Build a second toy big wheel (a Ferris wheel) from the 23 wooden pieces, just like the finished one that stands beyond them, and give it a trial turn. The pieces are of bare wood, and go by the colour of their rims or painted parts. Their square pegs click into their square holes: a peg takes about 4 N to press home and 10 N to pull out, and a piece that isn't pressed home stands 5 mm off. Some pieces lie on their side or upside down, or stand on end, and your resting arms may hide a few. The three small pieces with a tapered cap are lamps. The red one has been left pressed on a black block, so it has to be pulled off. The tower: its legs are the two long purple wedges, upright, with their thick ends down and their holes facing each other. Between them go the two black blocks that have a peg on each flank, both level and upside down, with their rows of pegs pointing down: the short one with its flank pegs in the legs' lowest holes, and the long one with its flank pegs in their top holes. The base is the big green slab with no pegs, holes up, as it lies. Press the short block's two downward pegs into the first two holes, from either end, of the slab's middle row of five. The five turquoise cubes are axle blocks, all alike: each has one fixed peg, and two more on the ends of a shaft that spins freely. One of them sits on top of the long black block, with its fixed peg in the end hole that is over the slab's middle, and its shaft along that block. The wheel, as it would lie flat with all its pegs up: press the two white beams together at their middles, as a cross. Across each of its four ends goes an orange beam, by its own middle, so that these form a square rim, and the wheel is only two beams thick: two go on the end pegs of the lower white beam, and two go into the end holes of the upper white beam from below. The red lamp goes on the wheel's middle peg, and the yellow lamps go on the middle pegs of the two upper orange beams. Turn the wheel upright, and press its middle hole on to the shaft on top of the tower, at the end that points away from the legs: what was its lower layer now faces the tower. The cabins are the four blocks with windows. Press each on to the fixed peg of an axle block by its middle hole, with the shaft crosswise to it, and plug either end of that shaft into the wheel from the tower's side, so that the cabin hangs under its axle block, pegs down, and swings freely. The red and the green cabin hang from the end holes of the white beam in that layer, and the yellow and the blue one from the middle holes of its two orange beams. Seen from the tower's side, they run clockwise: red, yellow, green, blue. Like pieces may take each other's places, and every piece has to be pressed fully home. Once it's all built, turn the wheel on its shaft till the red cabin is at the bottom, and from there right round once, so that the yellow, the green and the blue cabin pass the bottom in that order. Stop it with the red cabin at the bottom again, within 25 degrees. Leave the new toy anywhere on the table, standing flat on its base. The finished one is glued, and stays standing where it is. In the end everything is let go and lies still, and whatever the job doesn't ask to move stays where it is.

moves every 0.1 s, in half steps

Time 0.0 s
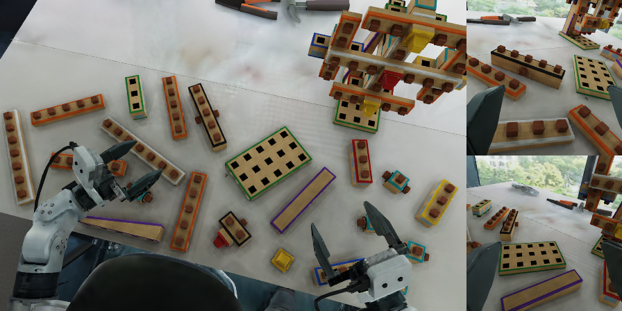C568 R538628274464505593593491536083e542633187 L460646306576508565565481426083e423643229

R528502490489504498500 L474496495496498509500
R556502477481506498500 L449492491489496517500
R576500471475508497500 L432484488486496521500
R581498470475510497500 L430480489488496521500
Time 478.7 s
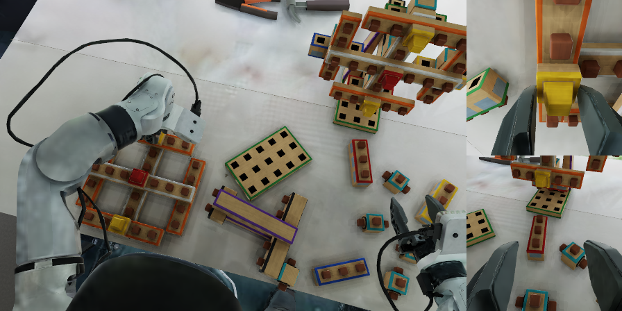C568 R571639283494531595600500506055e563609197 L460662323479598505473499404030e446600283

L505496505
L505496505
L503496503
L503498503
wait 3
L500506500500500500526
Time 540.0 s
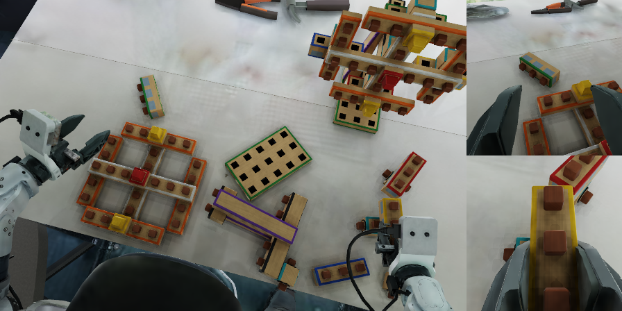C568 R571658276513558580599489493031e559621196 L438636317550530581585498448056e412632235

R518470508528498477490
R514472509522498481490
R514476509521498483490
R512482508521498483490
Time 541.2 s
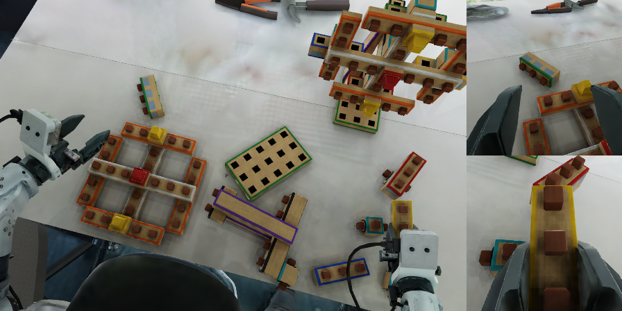C568 R574657276519544588597476491031e555624192 L438636317550530581585498448056e412632235

R499488506
R501492504
R500496502
hold
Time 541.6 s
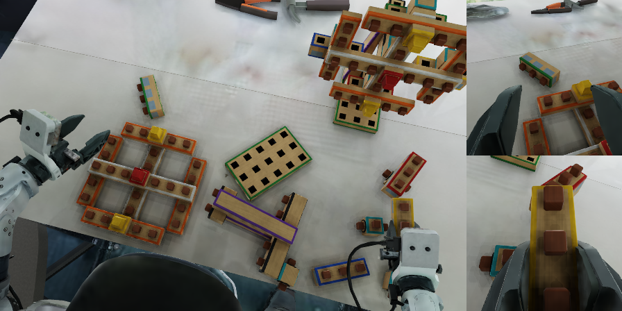C568 R574655276520542588596475491031e555624192 L438636317550530581585498448056e412632235

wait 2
R484502502
R471502500
R463506500
R467508497
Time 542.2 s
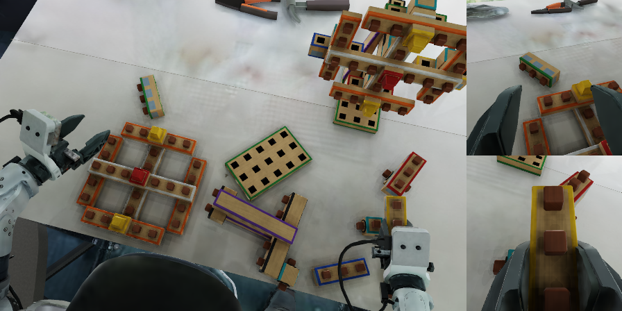C568 R570655277520541589596475490031e555625192 L438636317550530581585498448056e412632235

R479508497
R483510498
R485512497
R481514498
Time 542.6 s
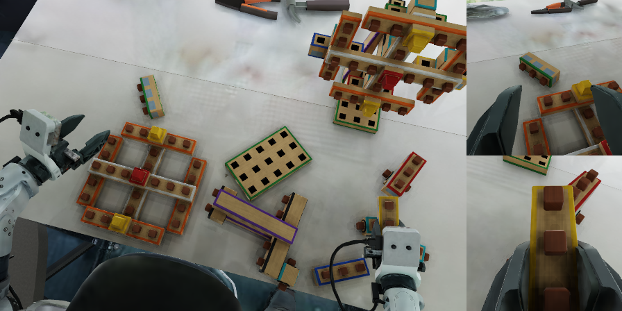C568 R567656277520542589596475490031e554625191 L438636317550530581585498448056e412632235

R481512498
R481512498
R483510498
R489508498
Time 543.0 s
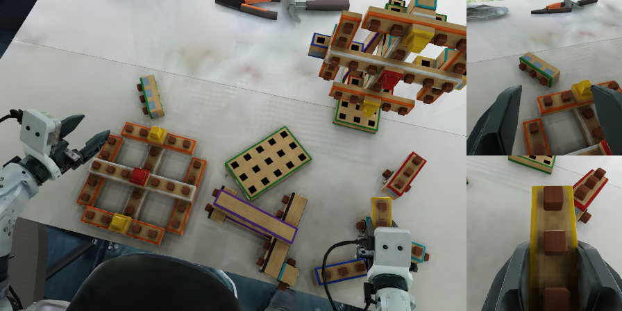C568 R565656277520542589596475490031e553626191 L438636317550530581585498448056e412632235

R494506499
R496506499
R496506499
R495506497
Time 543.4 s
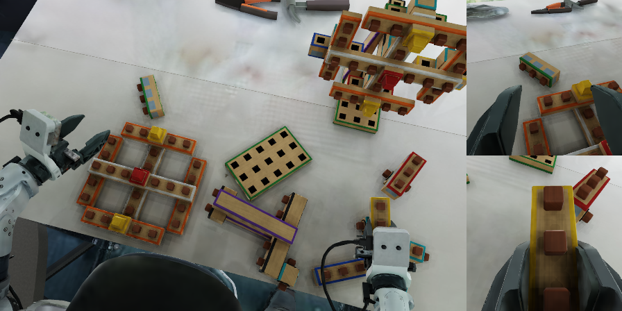C568 R565657277520542589596475490031e553626191 L438636317550530581585498448056e412632235

R498504498
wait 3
R500506498
R500512498
R502514500
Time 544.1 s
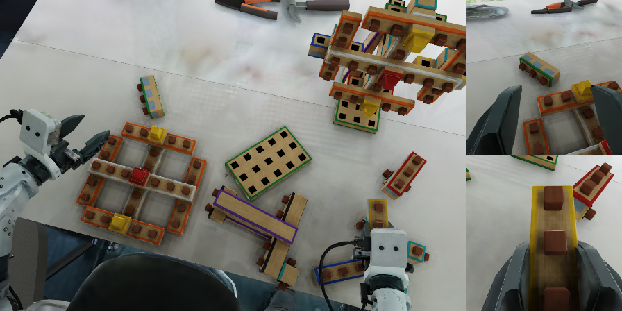C568 R564658277520543588596475491031e553627191 L438636317550530581585498448056e412632235

R502514502
R503508505
R505504505
R508502507
